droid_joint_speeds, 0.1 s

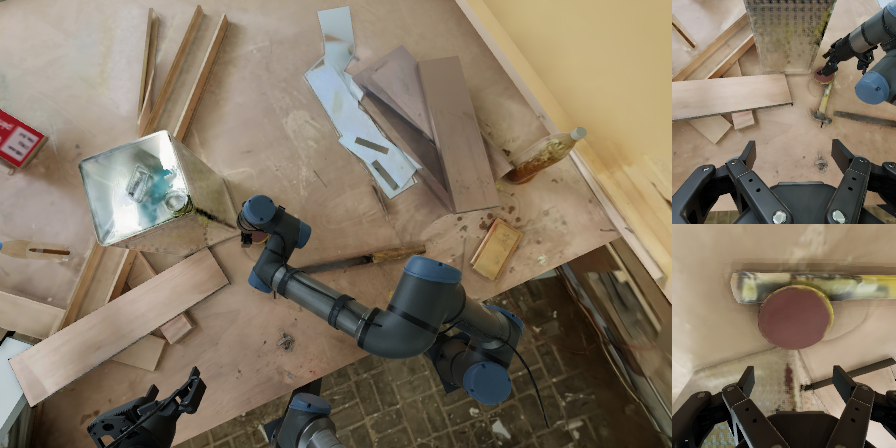R joints -50 -140 -63 -45 101 -207, 726 194 82, 16 39 -91, -93 37 0, 88. L joints -46 -54 -110 -85 70 40, 380 364 415, 48 -2 -88, -2 -100 1, 88. Camera 439 -38 1083, 17 -7 -98, -40 -92 0

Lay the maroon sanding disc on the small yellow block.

[0.01, -0.15, -0.02, 0.18, 0.00, 0.01, 0.00, 0.00, 0.00, 0.00, 0.00, 0.00, 0.00, 0.00]
